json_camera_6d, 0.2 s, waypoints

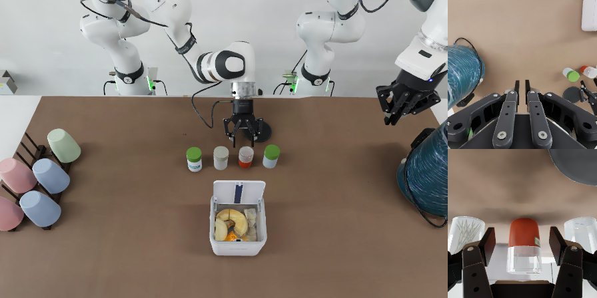R 69 -13 1067, 2 99 16, 100 -3 6, 63. L 394 -71 704, -2 62 79, -99 -11 7, 12. Camera 889, 2 -59 -81
{"right": {"position": [0.069, -0.013, 1.067], "rotation": [-0.062, -0.156, 0.986, 0.998, -0.032, 0.058], "gripper": 0.063}, "left": {"position": [0.394, -0.071, 0.704], "rotation": [-0.129, 0.780, -0.613, -0.991, -0.113, 0.066], "gripper": 0.012}}

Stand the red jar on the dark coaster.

{"right": {"position": [0.072, 0.018, 1.060], "rotation": [-0.065, -0.155, 0.986, 0.998, -0.037, 0.060], "gripper": 0.062}, "left": {"position": [0.394, -0.071, 0.704], "rotation": [-0.129, 0.780, -0.613, -0.992, -0.112, 0.066], "gripper": 0.012}}
